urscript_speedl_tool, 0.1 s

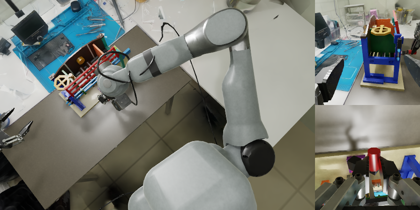R -213 989 301, -31 94 12, -70 -14 -70, 15. L -480 862 197, 53 17 83, 84 0 -54, 80. Camera 1074, 0 96 26, 100 0 0

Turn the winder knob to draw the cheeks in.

speedl(in_tool([-0.012, -0.025, -0.021, 0.00, 0.00, 0.00]), a=5) # right
rq_move(255) # right
speedl(in_tool([0.000, 0.000, 0.000, 0.00, 0.00, 0.00]), a=5) # left
rq_move(50) # left
